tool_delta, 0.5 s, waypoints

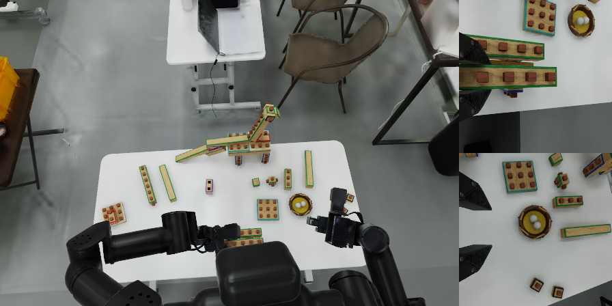R 315 1233 327, -2 94 34, 98 8 -17, 47. L -2 1302 258, 49 87 4, 7 0 -100, 31. Camera 1464, -1 89 45, 100 1 0

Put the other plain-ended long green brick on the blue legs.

R500500500500500500501 L493512517499500500469
